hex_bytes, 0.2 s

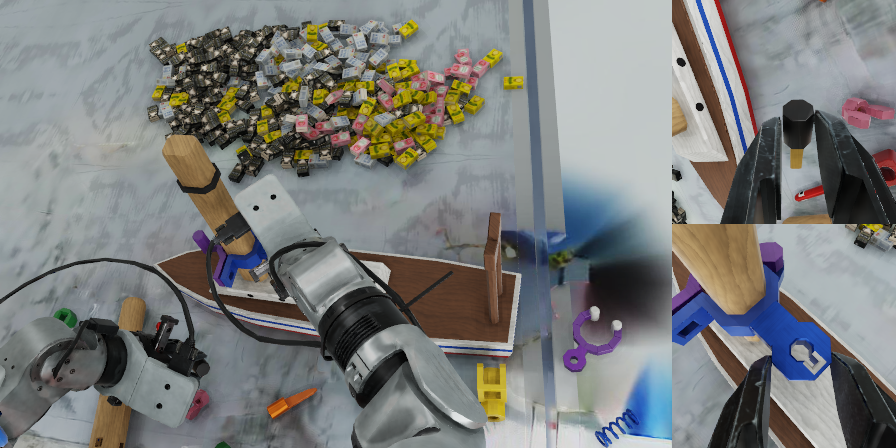R -186 614 396, -38 70 60, 85 0 53, 30. L -299 655 295, 41 87 27, -50 46 -74, 16. Camera 717, -17 81 56, 98 21 0

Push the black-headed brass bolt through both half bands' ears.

800800800800800800FFF7CA7EF7E089383B63DFFF
